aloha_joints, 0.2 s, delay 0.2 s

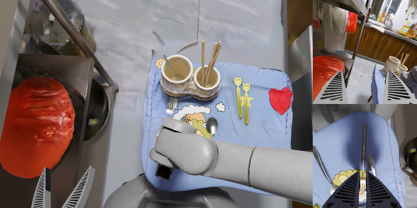R joints 39 -17 -121 -98 -8 -11 60, 451 1 33, 13 -3 -99, 27 96 0, 16. L joints 126 -17 -9 -163 -16 23 -14, 333 257 230, 92 -1 -38, 11 -95 30, 119. Camera 374 3 857, 22 9 -97, 9 -99 -7
[2.204, -0.294, -0.162, -2.853, -0.288, 0.405, -0.243, 0.99, 0.684, -0.305, -2.115, -1.706, -0.138, -0.188, 1.042, 0.14]

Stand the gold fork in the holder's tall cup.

[2.204, -0.294, -0.162, -2.853, -0.288, 0.405, -0.243, 0.99, 0.683, -0.302, -2.116, -1.702, -0.139, -0.198, 1.040, 0.14]
